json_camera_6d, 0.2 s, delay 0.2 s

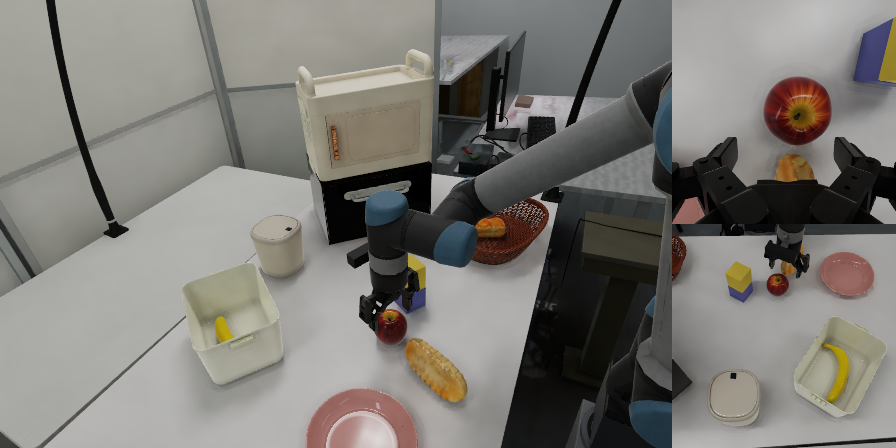R 119 201 902, 11 81 58, 81 -41 42, 85. Camera 758, -10 -84 -53
{"arm": {"position": [0.119, 0.201, 0.902], "rotation": [-0.575, -0.422, 0.701, 0.811, -0.406, 0.421], "gripper": 0.085}}

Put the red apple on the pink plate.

{"arm": {"position": [0.120, 0.195, 0.931], "rotation": [-0.449, -0.439, 0.778, 0.888, -0.319, 0.332], "gripper": 0.085}}
